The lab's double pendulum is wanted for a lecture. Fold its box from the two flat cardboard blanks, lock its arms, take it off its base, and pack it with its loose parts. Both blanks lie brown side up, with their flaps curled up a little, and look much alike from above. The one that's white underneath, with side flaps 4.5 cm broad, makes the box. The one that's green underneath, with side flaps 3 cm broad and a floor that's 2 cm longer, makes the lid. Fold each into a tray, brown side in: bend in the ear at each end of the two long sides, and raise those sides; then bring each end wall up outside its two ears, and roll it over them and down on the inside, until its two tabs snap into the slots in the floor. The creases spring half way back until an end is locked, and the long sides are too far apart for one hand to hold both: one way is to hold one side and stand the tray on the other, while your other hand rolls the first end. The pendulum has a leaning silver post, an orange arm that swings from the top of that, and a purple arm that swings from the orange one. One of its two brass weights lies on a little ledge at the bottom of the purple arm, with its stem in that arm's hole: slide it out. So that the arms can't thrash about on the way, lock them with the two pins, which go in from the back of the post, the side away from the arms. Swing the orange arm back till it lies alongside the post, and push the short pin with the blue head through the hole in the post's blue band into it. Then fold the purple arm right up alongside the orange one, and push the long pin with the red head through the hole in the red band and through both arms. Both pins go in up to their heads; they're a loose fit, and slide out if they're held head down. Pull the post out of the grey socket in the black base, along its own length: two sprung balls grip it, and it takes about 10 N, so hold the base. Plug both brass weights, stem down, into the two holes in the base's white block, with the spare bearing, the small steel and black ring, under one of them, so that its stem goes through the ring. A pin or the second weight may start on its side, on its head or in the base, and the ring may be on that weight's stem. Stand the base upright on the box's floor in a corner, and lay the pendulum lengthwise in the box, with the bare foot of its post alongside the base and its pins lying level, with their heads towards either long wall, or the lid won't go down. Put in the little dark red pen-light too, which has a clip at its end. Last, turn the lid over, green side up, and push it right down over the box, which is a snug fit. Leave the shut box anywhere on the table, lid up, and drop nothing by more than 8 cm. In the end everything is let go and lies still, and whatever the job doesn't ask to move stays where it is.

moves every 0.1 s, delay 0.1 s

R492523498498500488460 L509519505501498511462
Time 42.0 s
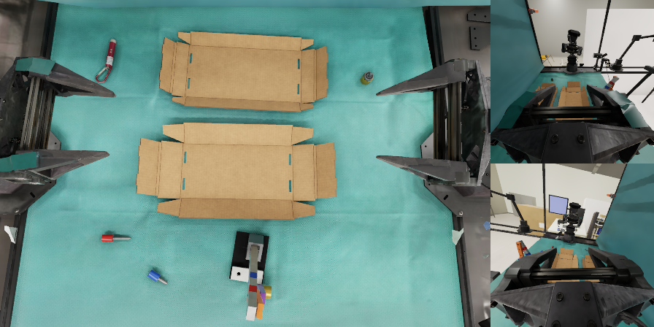C579 R544598281400499497498481598075 L461602282600504501501499400074

R484547496496499476460 L518537510502496523462
R474559494494499467460 L527545516502496531475
R468557490493499465460 L532540520501495533494
R464554488495501465470 L536537522499497533500
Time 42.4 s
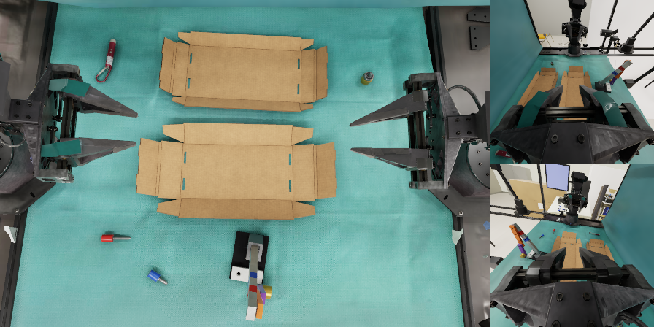C579 R537618281406534498493488599013 L469619286592538505505500400037

R462552488496502465487 L538534522496499532500
R462551488500504467500 L539533521491500528500
R462550488503505469500 L539532521489501526500
R466551490506505471500 L540531521486504522500
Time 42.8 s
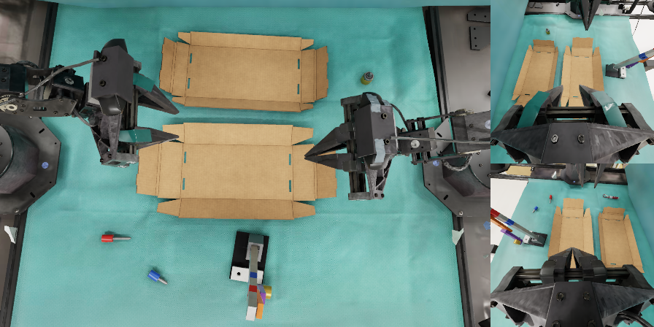C579 R524641278430571501495494600000 L481635293570572500504495400037

R469553491507507471500 L540530521484505520500
R476551492507506476500 L538530520481507515500
R482548493506504481500 L537532519479508513500
R489527494503501490500 L532531517483506509500
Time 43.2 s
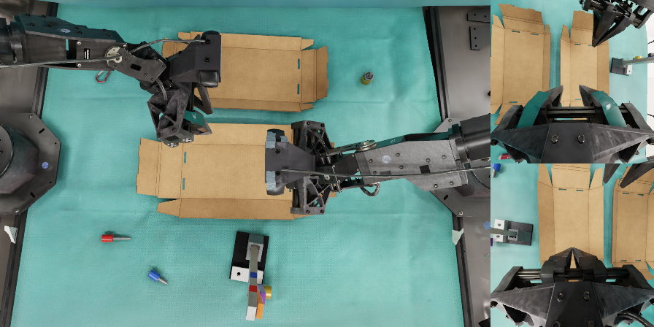C579 R517663277458590512500487599000 L493650299548584477500474403037

R493506495 L528528514487504506500
R494493496 L518513508494502501500
R495491496 L511498506
R495491495500499503500 L507488505500500496500
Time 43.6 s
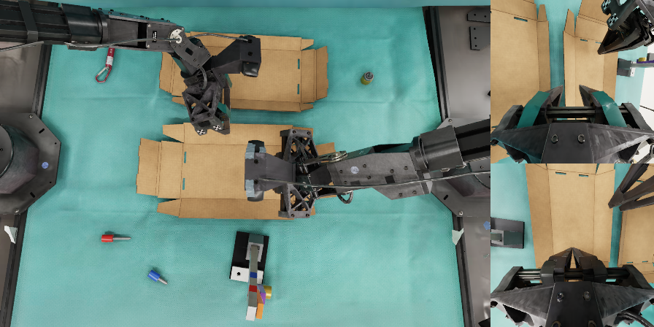C579 R516667277463592514500485599000 L498661301541585466500463407037

R495490495500499503500 L506486505501500496500
R496491496 L506486505501500496500
R497492498 L505486505501501496500
R498494499 L504487504501501497500
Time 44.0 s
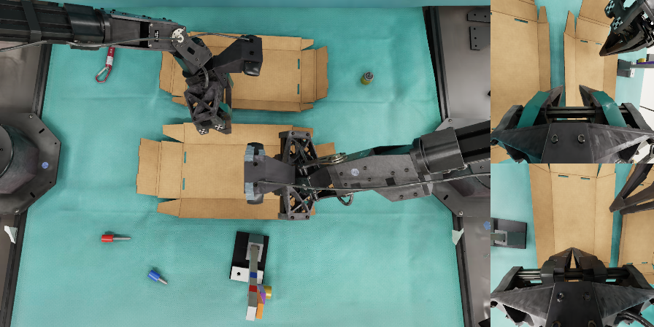C579 R516665276461591513499485599000 L499660302541584466499463407037

R498496499 L503489503
L502492501
L501494500
L500497500
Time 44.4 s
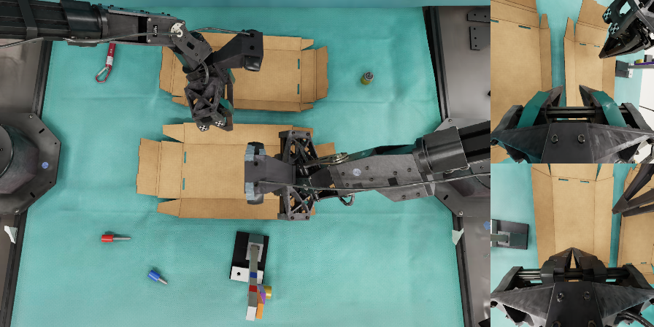C579 R515665276460591513500485599000 L499658303543584466498463407037

hold
hold
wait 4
R500506497500501500500 L501508499
R500512494500502500500 L502514499
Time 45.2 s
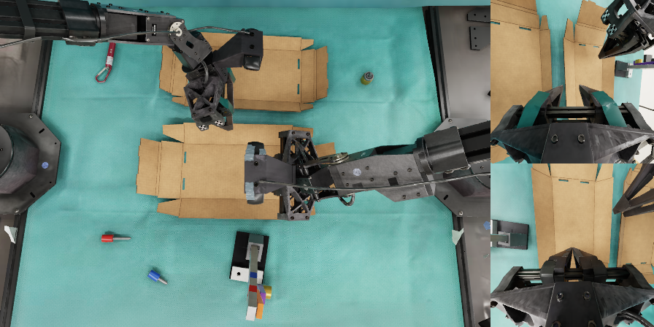C579 R515664276460591513501486599000 L499658303543584466498464407037

R500518491501502499500 L502522498500499500500
R502523491501502498500 L500529495
R503522494 L497532495
R502519498 L496533493498500503500
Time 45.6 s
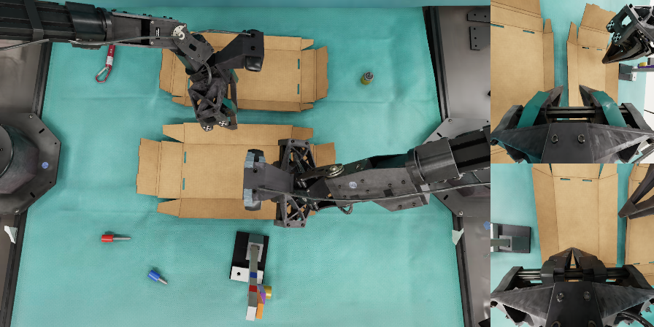C579 R514668273459590514504486599000 L502662304546583468499465406037

R503518501 L495526493498500503500
R504518502 L495519494499500503500
R506519502 L494514493499501503500
R507519502 L493514493499501503500
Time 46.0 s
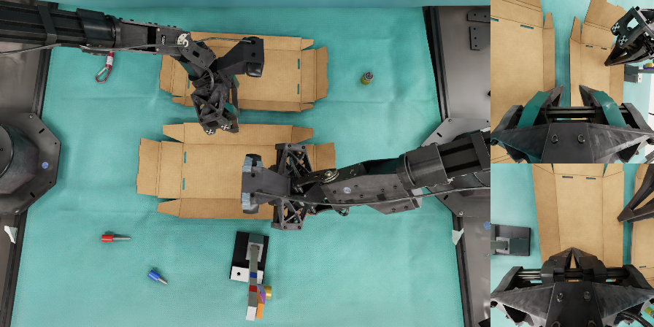C579 R513671272458590514504486599000 L502665304546583468499465406037

R508517503501500497500 L493513487500501503500
R509514502501500497500 L493512482501501503500
R510515503501500496500 L496508484
R511515503501500495500 L497505486506501501500
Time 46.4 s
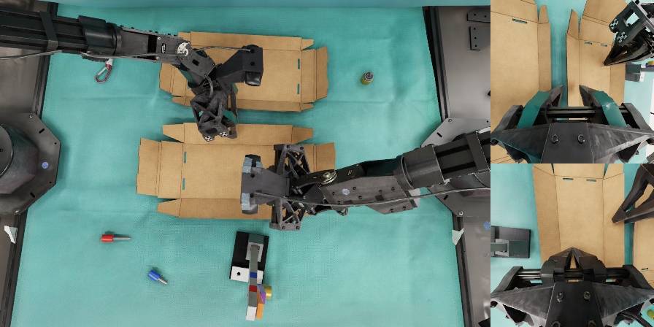C579 R512672272456589514504486599000 L501668300545584469498466406037

R511515503501500495500 L497504488510500501500
R510515503501500495500 L498501489510500500500
R510514502501500495500 L499500489512501500500
R510515503501500495500 L499500489514502500500
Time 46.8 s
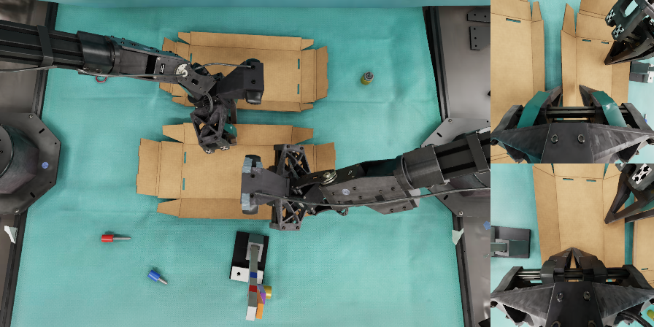C579 R512672272456589514504486599000 L501669298544587479501477403037

R511515503501500495500 L500499488513502500500
R511515503501500495500 L500500486514503500500
R510515503501500495500 L500501484516503500500
R510514503501500495500 L499501484514504500500
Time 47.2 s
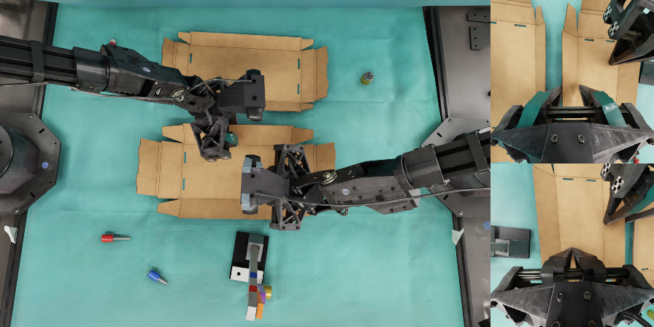C579 R512672272456589514504486599000 L502668298544590495503493400037

R510515503501500495500 L500500485509505500500
R510515503501500495500 L499501487504505500500
R511515504501501495500 L499502487502504500500
R511515503501500495500 L498502488
